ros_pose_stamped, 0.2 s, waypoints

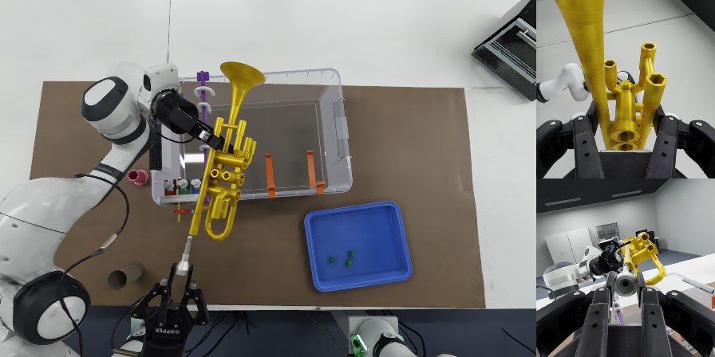R 348 156 411, 97 -20 10, -18 -96 -20, 27. L 583 87 409, -59 -77 25, 0 31 95, 57. Camera 460 4 891, 13 -1 -99, 1 -100 1
right_pose: {position: {x: 0.3482, y: 0.1564, z: 0.4110}, orientation: {x: 0.656, y: -0.136, z: 0.743, w: 0.001}}
right_gripper: {position: 0.0271}
left_pose: {position: {x: 0.5834, y: 0.0873, z: 0.4091}, orientation: {x: 0.557, y: -0.252, z: -0.179, w: 0.771}}
left_gripper: {position: 0.0571}

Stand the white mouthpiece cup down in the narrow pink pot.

right_pose: {position: {x: 0.3457, y: 0.1563, z: 0.4072}, orientation: {x: 0.659, y: -0.139, z: 0.739, w: 0.004}}
right_gripper: {position: 0.0004}
left_pose: {position: {x: 0.5926, y: 0.0828, z: 0.4108}, orientation: {x: 0.552, y: -0.247, z: -0.181, w: 0.775}}
left_gripper: {position: 0.0161}
